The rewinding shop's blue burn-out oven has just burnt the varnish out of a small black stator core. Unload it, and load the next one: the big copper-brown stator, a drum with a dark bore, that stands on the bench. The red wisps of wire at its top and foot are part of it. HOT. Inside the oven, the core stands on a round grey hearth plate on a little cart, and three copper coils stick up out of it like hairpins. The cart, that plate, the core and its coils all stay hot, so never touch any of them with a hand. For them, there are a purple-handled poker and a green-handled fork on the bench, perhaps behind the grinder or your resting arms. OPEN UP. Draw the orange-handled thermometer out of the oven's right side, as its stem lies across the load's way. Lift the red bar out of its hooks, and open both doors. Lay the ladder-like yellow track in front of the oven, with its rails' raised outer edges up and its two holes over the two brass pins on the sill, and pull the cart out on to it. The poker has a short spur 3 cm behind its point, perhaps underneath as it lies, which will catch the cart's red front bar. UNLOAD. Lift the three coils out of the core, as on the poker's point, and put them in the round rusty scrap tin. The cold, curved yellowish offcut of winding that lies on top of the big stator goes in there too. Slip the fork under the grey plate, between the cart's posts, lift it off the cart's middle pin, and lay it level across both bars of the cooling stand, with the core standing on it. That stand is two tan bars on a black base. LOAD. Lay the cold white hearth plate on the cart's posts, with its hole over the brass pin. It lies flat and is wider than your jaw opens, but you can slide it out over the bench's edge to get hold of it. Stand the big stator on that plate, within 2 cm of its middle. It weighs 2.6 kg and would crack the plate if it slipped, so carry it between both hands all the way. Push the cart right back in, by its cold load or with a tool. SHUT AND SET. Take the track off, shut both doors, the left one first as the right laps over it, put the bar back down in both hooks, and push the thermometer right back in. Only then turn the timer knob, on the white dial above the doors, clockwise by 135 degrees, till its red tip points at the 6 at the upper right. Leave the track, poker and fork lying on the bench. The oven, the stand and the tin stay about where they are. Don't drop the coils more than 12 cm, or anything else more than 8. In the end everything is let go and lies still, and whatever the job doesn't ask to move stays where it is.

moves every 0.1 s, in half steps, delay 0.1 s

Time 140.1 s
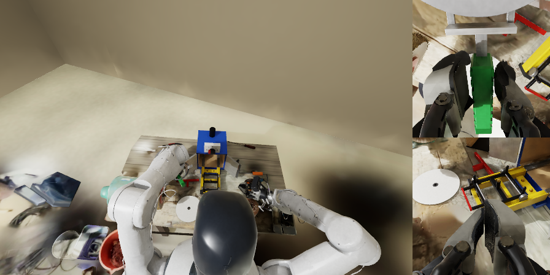C549 R549724359410520539540501592000e620653283 L464732378489598518583499555022e453631299

L484554520501490502490
L488562522501490502490
L491556515499492503490
L492556514499494503490
L495560518500492500490
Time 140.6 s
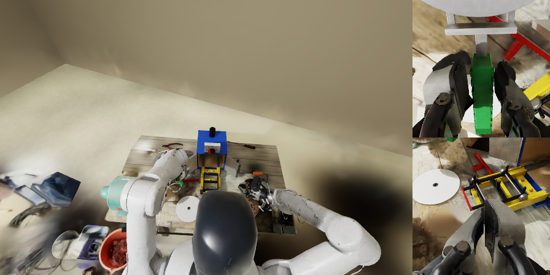C549 R549724359410520539540501592000e620653283 L461746382487598517578500562022e456638308

L496556512500492500490
L496546509
L498538508499498498490
L497530507
L496524505
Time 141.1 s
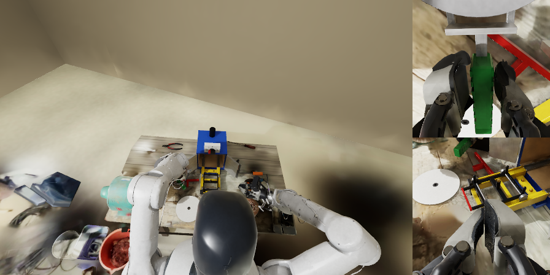C549 R549724359410520539540501592000e620653283 L460758384487598516576500565022e457644315

L498520504500500500490
L498516504
L498512504499500498490
L498506504
L498508504
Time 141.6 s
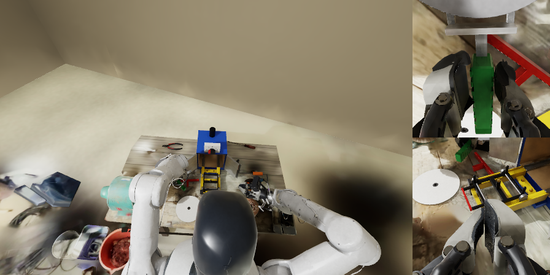C549 R549724359410520539540501592000e620653283 L460763384488598515576500565022e456646318

L499512503
L498514501
L500510500
L500504500
hold
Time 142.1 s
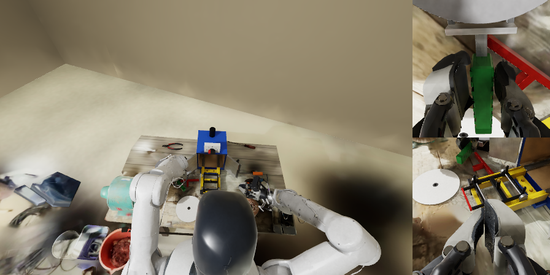C549 R549724359410520539540501592000e620653283 L460765385488598515576500565022e456647319

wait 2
L517502482
L533502463
L548500448
L550498447
L542498454
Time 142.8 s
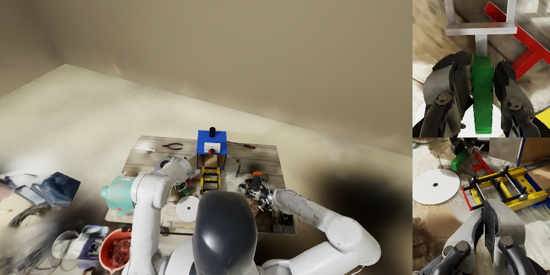C549 R549724359410520539540501592000e620653283 L466766377488598515575499566022e459645316

L541498453
L546498450
L542498454
L540498455
L543498449e512488481
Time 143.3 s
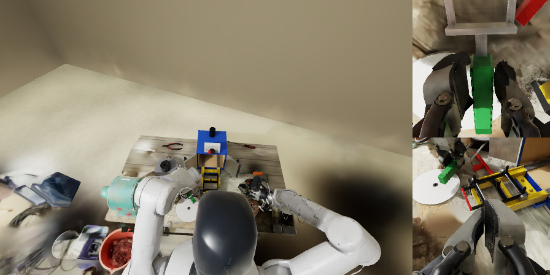C549 R549724359410520539540501592000e620653283 L477766365488598515575499566022e465641310

L535498461e502492489
L522478474497500499490
L512458481
L493434504
L470418524
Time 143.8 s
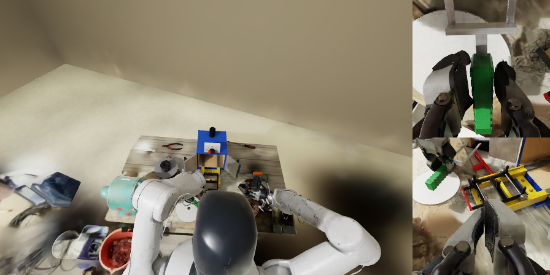C549 R549724359410520539540501592000e620653283 L483760358487598513575501566022e464637305

L458432546506502501490
L457454551507504503490
L454468548504506502490
L471480533e501498497
L469488534503504501490e509500499
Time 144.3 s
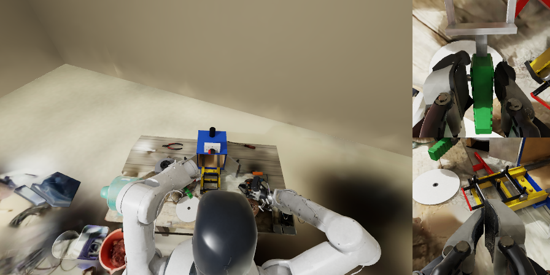C549 R549724359410520539540501592000e620653283 L473747368487598516578500563022e455633303

L456484547506508506490
L447482555505506504490
L468490535
L465492534501504502490
L456492542502508503490e492510514
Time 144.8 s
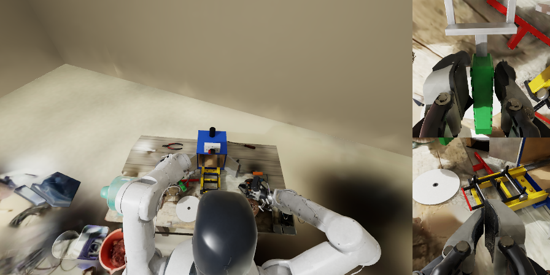C549 R549724359410520539540501592000e620653283 L463744377485597520581501558022e454635304

L445488551504506502490e490512518
L462492533
L461496532501504502490
L452498540501510502490
L440496547501508502490
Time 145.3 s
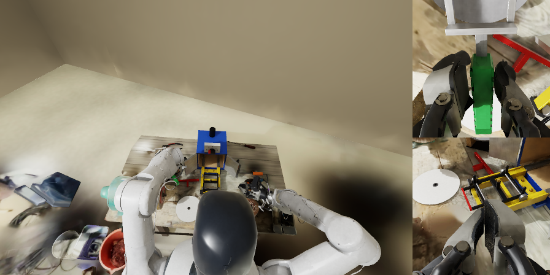C549 R549724359410520539540501592000e620653283 L452742387485596522585501553022e451637308

L462496529
L457502525499506498490
L445506530499510498490
L430508535499508498490
L457506522
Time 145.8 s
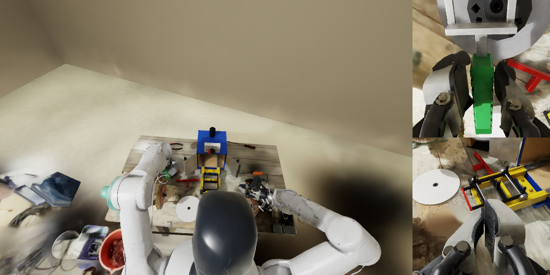C549 R549724359410520539540501592000e620653283 L440742396487596523589501546022e445641313

L454512517499504498490
L445520518495510496490
L428524522495508496490
L453516515
L456520516497506499490
